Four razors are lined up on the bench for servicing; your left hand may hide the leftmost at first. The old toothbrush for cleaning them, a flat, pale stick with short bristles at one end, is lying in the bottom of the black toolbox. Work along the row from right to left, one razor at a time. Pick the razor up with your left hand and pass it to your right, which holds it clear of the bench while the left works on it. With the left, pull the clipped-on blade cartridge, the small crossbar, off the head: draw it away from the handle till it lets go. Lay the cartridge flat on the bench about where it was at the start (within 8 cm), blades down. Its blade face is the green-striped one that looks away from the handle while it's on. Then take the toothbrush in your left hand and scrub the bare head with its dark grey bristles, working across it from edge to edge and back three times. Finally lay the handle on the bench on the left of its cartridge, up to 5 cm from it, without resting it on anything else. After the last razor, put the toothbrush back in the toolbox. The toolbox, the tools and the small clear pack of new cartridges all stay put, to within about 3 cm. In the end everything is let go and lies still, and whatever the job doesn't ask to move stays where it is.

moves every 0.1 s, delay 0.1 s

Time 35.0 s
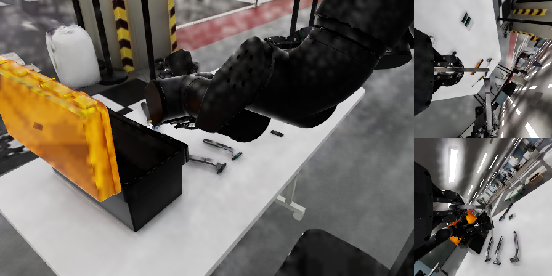C534 R530567450401512496511565425015e674534440 L513603451550539577583451472012e524539338

L476486490
L490491494
L495496499
hold
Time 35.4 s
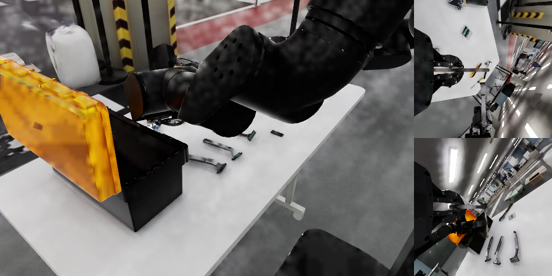C534 R530567450401512496511565425015e674534440 L505599448549540578583452472012e520537337

hold
hold
hold
R501503500507498498490 L500499497499500501490
R502507500514497497490 L500498495
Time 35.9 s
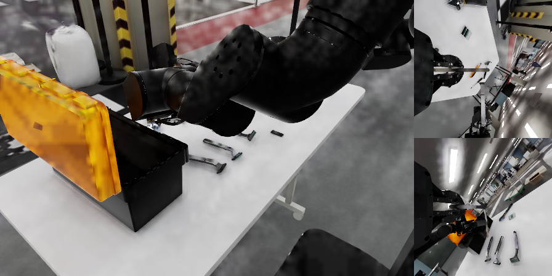C534 R530568450401513496512566426015e674534441 L505599448549540578583452472012e520536337

R505512500528493494490 L499494489497501504490
R507518500539490491490 L498492484495502507490
R508520501544489490490 L499487480494504510490
R508521499545489490490 L500486476492504511490
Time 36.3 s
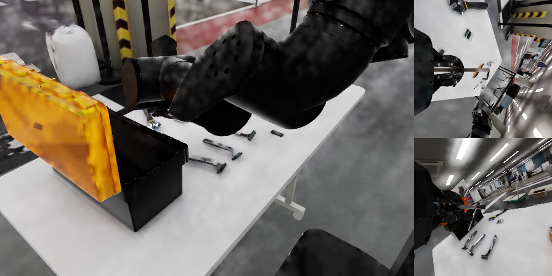C534 R532575452404526495527590466015e675532446 L504596443547547574586456473012e518534331

R508521499545489490490 L504488476491505513490
R508521498545489489490 L507490478490506515490
R508521498545489489490 L513495483489507515490
R508521497545488490490 L515499487489507515490
